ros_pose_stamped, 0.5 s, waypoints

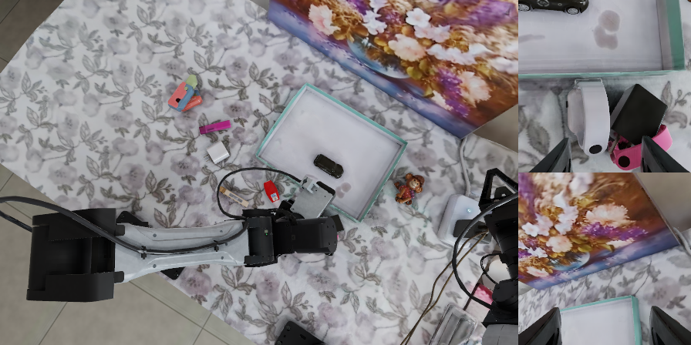R 443 -278 250, 83 37 -42, 1 -76 -65, 58. L 251 -57 76, 48 -30 -83, -7 -95 30, 45. Camera 161 21 769, 16 11 -98, 53 -85 -1
right_pose: {position: {x: 0.4427, y: -0.2776, z: 0.2495}, orientation: {x: -0.827, y: 0.158, z: -0.443, w: 0.307}}
right_gripper: {position: 0.0576}
left_pose: {position: {x: 0.2508, y: -0.0567, z: 0.0757}, orientation: {x: 0.956, y: 0.002, z: 0.250, w: 0.156}}
left_gripper: {position: 0.0454}

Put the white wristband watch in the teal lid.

right_pose: {position: {x: 0.4425, y: -0.2776, z: 0.2493}, orientation: {x: -0.827, y: 0.159, z: -0.443, w: 0.307}}
right_gripper: {position: 0.0577}
left_pose: {position: {x: 0.2629, y: -0.0592, z: 0.0513}, orientation: {x: 0.957, y: -0.006, z: 0.250, w: 0.147}}
left_gripper: {position: 0.0448}
